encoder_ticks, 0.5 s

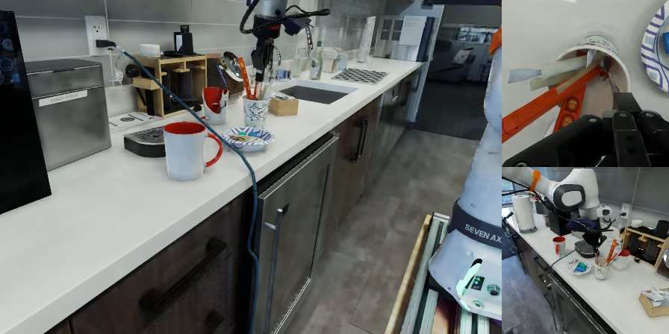R joints -10 9 -9 -110 -3 131 -32, 606 -216 180, 15 -11 -98, -23 96 -14, 3. Camera 81 644 338, 48 -78 -40, -83 -55 6
1935,2146,1944,791,2017,3534,1688,3

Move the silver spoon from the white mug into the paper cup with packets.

1931,2147,1949,796,2017,3530,1687,0
